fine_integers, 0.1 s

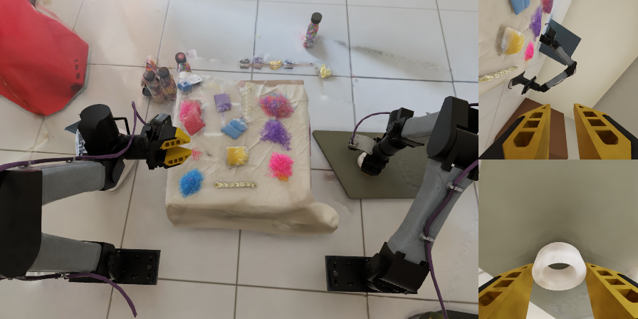R 358 -438 38, -1 0 -100, 90 -44 -1, 63. L 266 136 377, 7 -100 -5, 50 -1 87, 28. Camera 47 6 962, 31 1 -95, 3 -100 0
35843,-43765,3777,-26628,-16520,82,6330,26649,13592,37733,15595,4729,-3416,2766

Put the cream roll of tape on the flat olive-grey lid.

35851,-43760,3778,-26626,-16517,72,2886,26637,13579,37714,15598,4720,-3406,2835
